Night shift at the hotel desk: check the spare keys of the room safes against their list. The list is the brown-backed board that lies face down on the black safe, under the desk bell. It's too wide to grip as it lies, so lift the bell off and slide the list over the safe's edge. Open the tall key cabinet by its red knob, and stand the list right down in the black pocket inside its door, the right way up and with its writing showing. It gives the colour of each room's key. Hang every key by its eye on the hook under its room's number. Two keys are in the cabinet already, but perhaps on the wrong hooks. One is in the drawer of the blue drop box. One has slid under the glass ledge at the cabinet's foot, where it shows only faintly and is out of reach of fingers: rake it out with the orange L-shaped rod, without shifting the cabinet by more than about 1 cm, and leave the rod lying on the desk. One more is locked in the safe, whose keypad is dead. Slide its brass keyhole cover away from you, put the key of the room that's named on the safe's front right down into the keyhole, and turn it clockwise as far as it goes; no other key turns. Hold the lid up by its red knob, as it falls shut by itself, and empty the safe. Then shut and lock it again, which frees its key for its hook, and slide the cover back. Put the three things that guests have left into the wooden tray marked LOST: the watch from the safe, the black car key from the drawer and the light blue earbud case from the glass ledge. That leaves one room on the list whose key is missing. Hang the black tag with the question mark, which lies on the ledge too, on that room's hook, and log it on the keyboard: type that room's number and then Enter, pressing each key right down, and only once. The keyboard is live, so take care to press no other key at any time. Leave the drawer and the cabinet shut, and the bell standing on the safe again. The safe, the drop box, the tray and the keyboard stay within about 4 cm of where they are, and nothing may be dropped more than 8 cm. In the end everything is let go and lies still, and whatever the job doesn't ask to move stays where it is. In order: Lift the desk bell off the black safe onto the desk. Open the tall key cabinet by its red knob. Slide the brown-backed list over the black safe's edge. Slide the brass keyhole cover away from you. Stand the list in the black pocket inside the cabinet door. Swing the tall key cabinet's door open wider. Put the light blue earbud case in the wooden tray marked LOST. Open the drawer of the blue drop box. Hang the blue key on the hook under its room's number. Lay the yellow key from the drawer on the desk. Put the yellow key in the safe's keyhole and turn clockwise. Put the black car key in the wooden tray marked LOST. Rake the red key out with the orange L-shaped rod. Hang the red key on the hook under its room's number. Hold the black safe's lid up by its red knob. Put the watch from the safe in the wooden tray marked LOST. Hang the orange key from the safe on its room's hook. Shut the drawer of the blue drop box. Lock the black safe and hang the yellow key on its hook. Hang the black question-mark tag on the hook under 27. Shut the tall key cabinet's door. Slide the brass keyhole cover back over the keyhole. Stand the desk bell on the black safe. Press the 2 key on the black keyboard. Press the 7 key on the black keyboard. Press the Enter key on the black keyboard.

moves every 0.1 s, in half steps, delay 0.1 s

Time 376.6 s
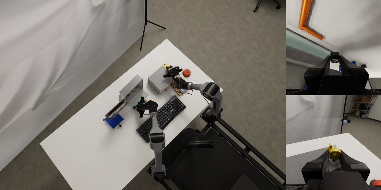C573 R546830409462539584591500541025 L480849325449586511496510401025

R495500490500454500490 L506440544547468499490
R495500490500454500490 L508438545548468498490
R495500490499454499490 L509436546550468499490
R497500489499456499490 L509436546551468498490
R497500489500456497490 L509436546549468496490
